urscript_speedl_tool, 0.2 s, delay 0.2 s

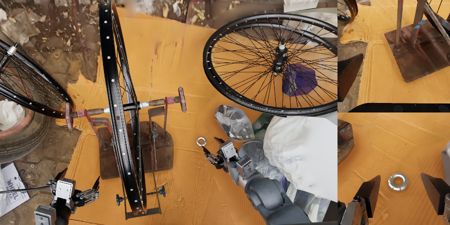R 146 1114 313, -45 57 69, 84 0 55, 55. L -257 969 181, 17 59 79, 97 1 -22, 101. Camera 1187, 0 93 36, 100 0 0

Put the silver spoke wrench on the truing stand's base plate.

speedl(in_tool([-0.022, -0.003, 0.025, 0.00, 0.00, 0.01]), a=5) # right
rq_move(117) # right
speedl(in_tool([0.000, 0.000, 0.000, 0.00, 0.00, 0.00]), a=5) # left
rq_move(0) # left
